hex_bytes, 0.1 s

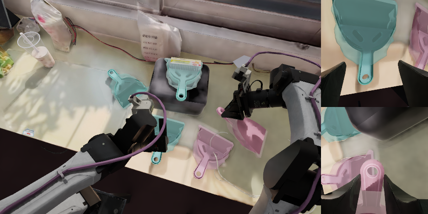R 237 592 263, -76 62 21, 54 42 73, 35. L -18 604 164, 39 76 52, 92 -36 -17, 82. Camera 702, 0 90 43, 100 0 0

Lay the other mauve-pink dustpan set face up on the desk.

82D7B182481B8778C6FFF8348127DA7957E77840EE
